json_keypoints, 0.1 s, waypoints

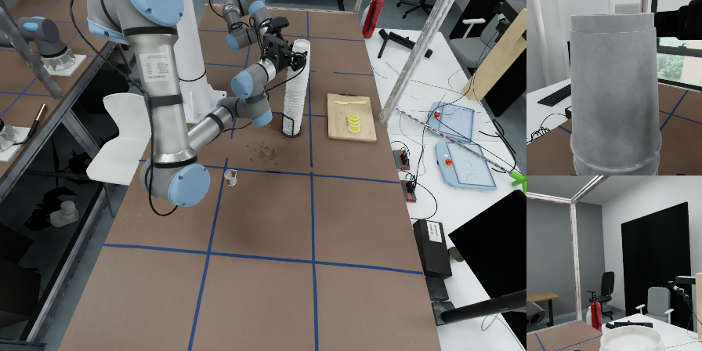R 473 -153 458, 58 81 -1, 81 -58 -8, 87. L 459 -102 338, 52 -76 -38, -83 -56 0, 82. Camera 409 -1123 1010, -3 57 -82, 100 7 2
{"right": {"points": [403.2, -250.5, 459.1, 429.9, -122.0, 462.1, 516.4, -184.1, 453.5]}, "left": {"points": [396.9, -10.5, 383.7, 417.1, -130.7, 337.7, 501.3, -73.7, 337.9]}}

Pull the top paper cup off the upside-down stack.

{"right": {"points": [413.3, -239.5, 458.9, 440.6, -111.1, 461.5, 526.9, -173.7, 454.1]}, "left": {"points": [406.0, -15.9, 381.6, 425.9, -136.2, 335.8, 509.9, -79.8, 336.1]}}
